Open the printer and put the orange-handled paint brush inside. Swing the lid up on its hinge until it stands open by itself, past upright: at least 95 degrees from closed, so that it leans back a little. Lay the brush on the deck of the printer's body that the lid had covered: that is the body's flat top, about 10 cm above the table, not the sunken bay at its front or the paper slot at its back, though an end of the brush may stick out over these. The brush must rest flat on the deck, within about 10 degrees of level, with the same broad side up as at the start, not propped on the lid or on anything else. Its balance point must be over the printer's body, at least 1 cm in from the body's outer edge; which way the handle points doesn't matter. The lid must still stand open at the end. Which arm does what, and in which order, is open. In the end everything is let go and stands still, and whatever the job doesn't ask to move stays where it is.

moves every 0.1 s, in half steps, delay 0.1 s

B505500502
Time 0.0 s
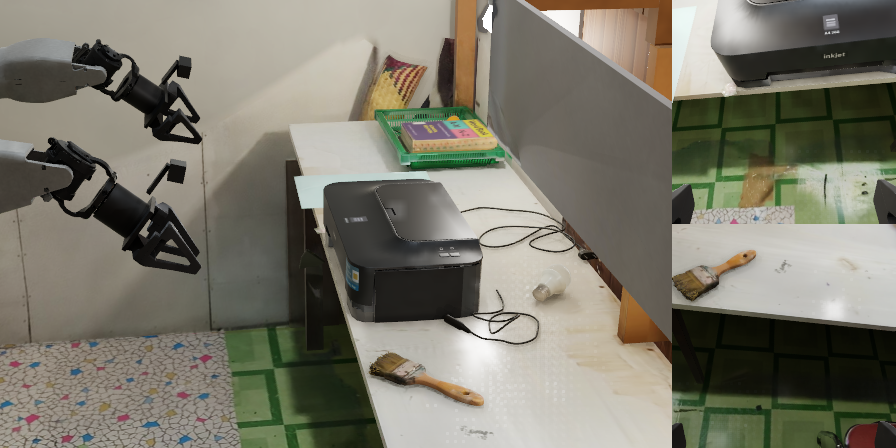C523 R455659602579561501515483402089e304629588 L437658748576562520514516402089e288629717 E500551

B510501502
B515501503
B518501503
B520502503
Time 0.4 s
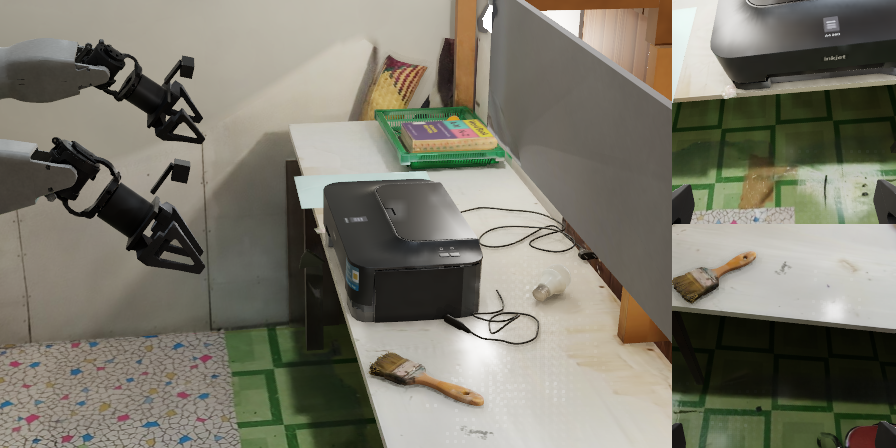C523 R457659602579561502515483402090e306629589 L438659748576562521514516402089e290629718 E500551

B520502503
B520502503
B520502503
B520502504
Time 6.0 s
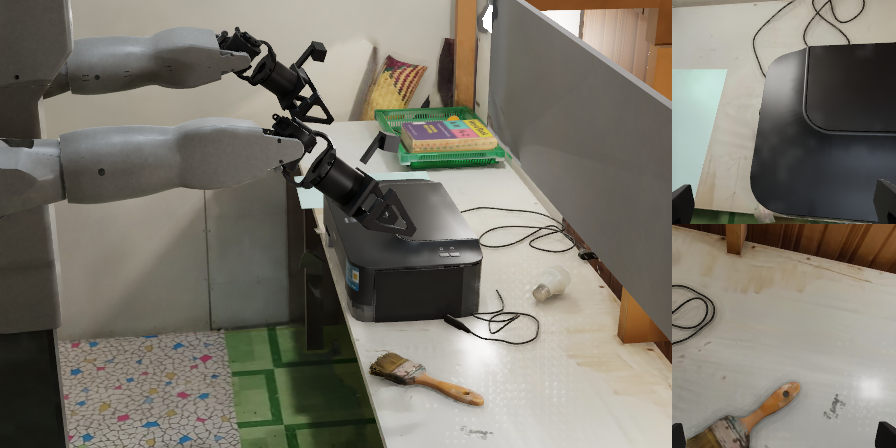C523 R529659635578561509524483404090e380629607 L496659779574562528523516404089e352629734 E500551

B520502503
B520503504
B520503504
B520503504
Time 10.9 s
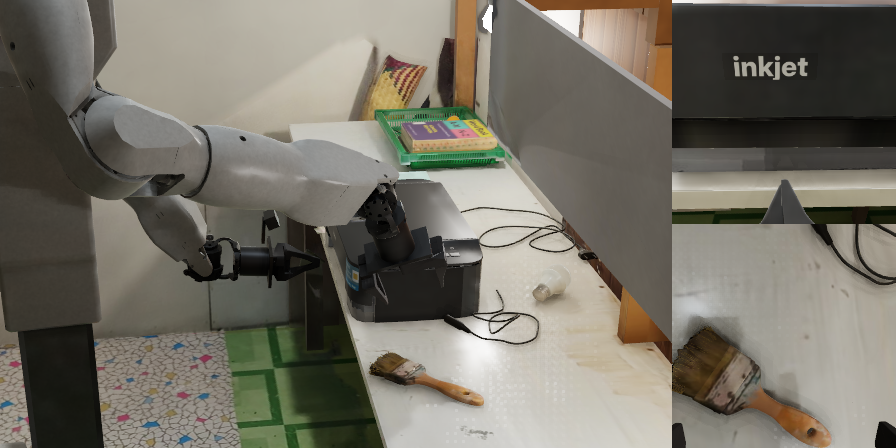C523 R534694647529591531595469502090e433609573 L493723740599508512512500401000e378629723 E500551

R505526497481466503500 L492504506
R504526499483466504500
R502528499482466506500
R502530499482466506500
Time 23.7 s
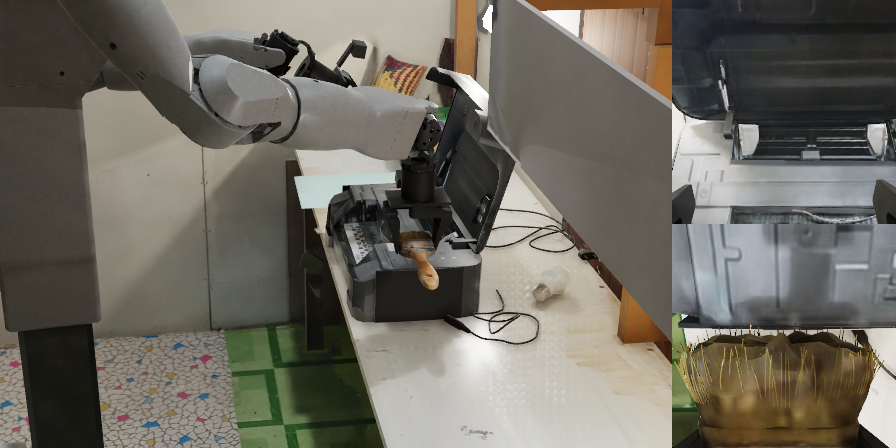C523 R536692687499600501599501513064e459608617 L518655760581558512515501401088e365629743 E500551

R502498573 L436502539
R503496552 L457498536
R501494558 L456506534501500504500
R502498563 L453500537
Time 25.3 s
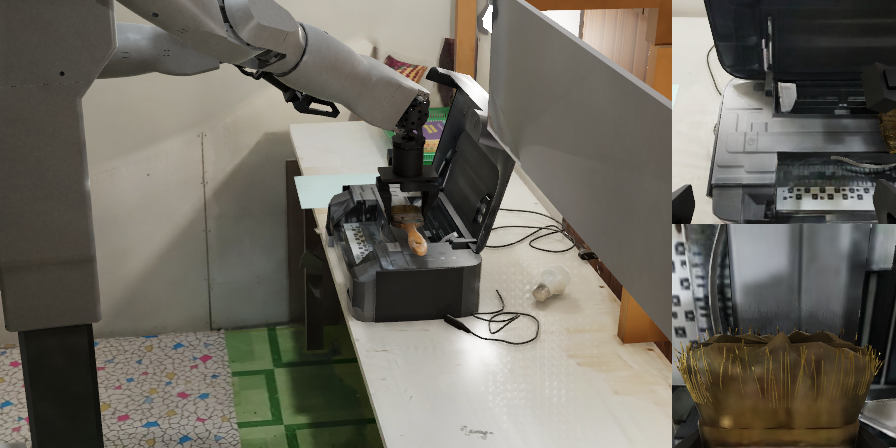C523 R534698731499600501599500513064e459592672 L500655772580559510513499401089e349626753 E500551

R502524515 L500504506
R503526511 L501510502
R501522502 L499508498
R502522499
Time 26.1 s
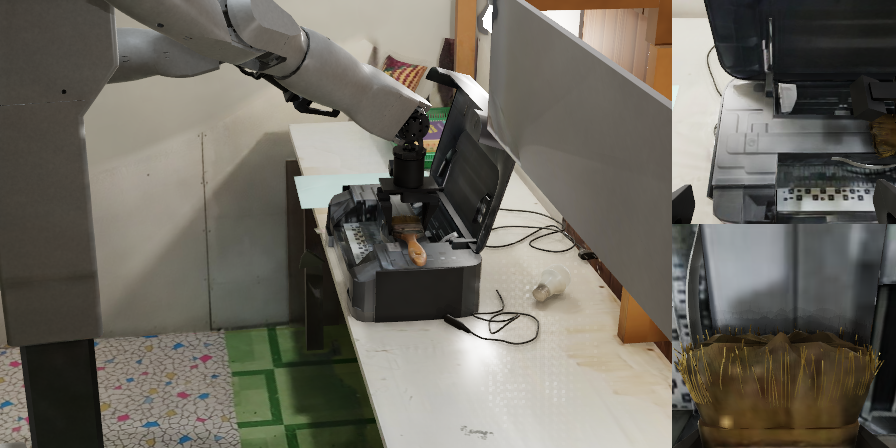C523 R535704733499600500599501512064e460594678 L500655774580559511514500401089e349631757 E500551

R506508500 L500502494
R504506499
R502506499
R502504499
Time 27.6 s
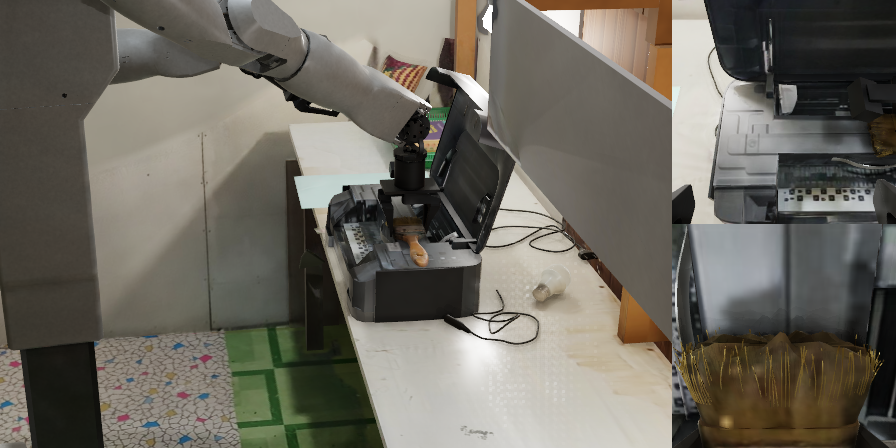C523 R535705733500600500599500513064e460594679 L500655773580559511514500401089e349633758 E500551

R500504500500500500512 L500504500
R500504500500500500510 L500504500
R500504500 L500504500
R500504500 L500504500
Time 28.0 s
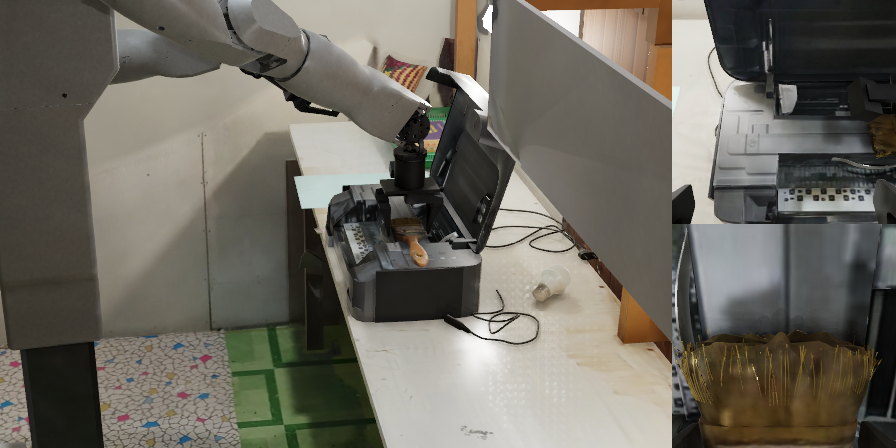C523 R535705733500600500599500513074e460596676 L500655773580559511514500401089e349633758 E500551

R500504500 L500504500
R501482498 L500504500
R501462496
R496422501501500498508e506584373 L500504500
R489408480498502499508e512572367
R467394475498502499514e514564361 L500504500
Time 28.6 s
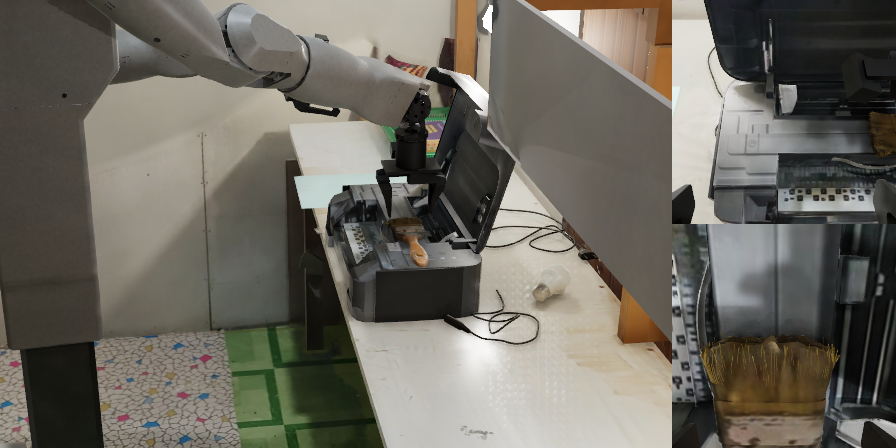C523 R536695736500600501599499514079e461602667 L500655773580559511514500401089e349633758 E500551

R453376482500500500510e514552367 L500504500
R460406487501500498506e510534406 L500504500
R473444491e506522439 L500504500
R487486493 L500504500
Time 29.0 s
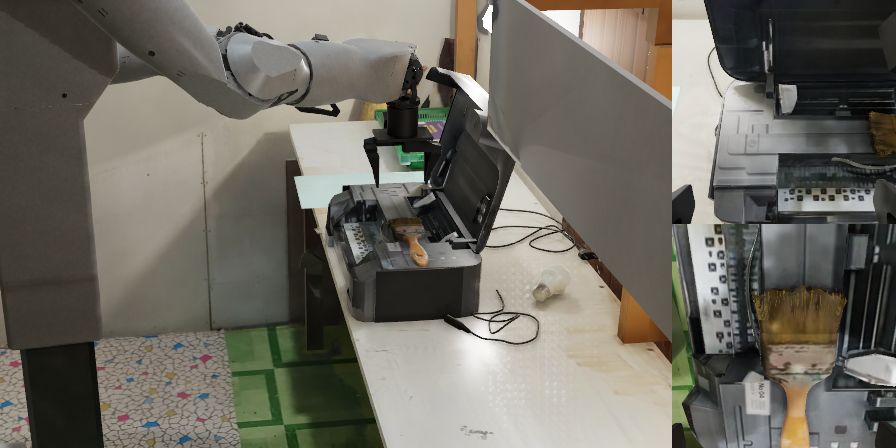C523 R531676733501600501599499514090e463608650 L500655773580559511514500401089e349633758 E500551

R498512493 L500504500
R495512497
R496508499 L500504500
R498506499 L500504500
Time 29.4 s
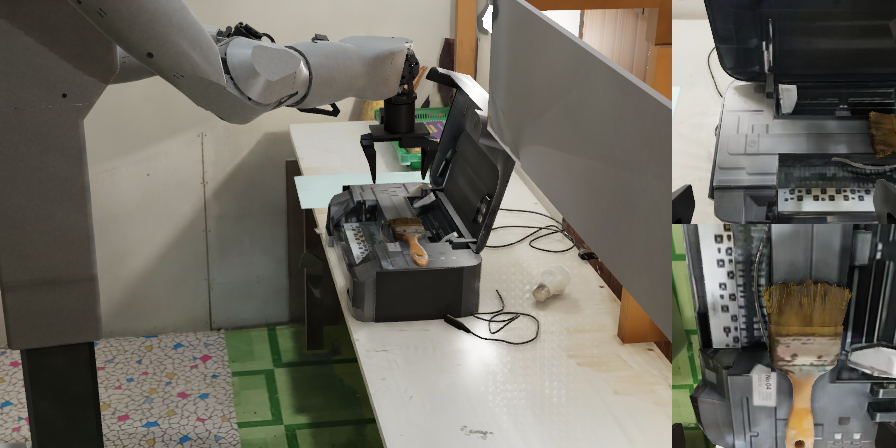C523 R530677732501600500599499514090e463609648 L500655773580559511514500401089e349633758 E500551

R498506499 L500504500
R498506499 L500504500
R500506500
R500506500 L500504500
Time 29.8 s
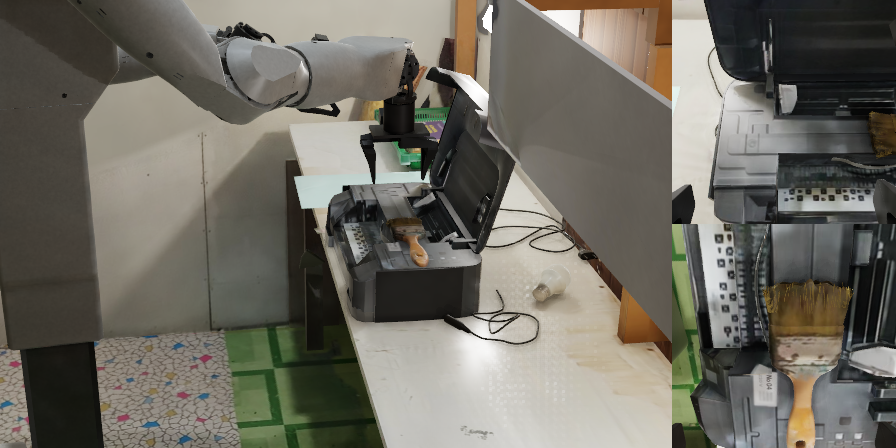C523 R530678732501600500599499513090e463609648 L500655773580559511514500401089e349633758 E500551

R500504500 L500504500
hold
L500504500
L500504500
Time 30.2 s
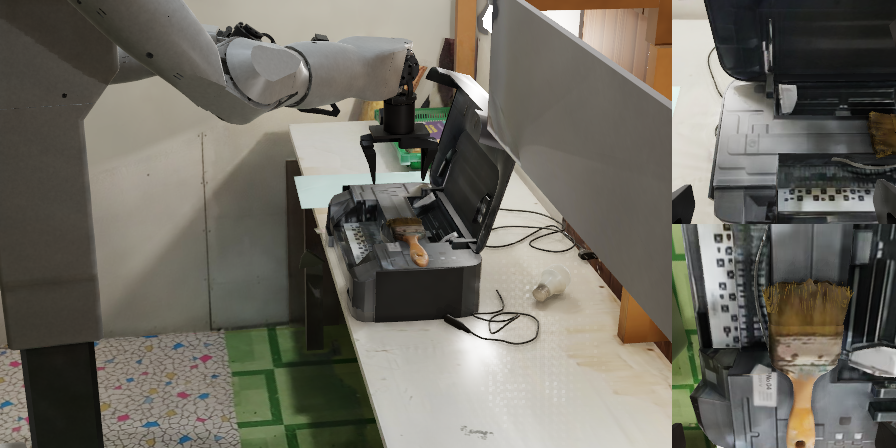C523 R530678732501600500599499513090e463609648 L500655773580559511514500401089e349633758 E500551

R500504500 L500504500
R500504500 L500504500
L500504500
L500504500
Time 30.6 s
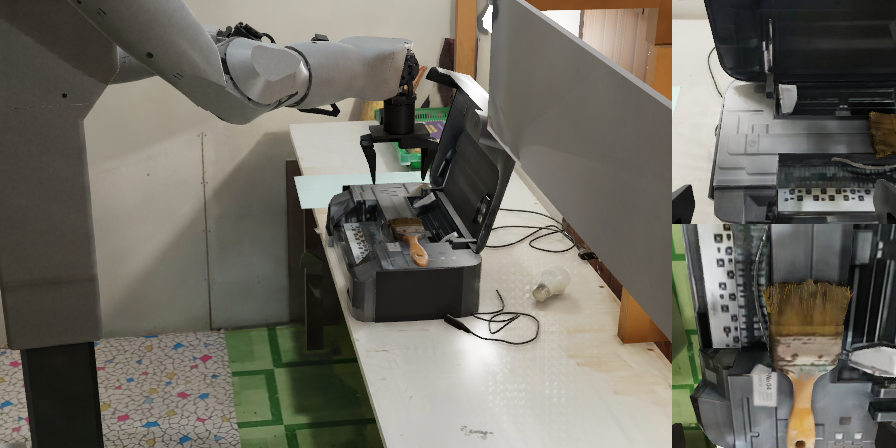C523 R530678732501600500599499513090e463609648 L500655773580559511514500401089e349633758 E500551

R500504500 L500504500
L500504500
L500504500
L500504500
L500504500
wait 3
R500504500 L500504500
R500504500
done
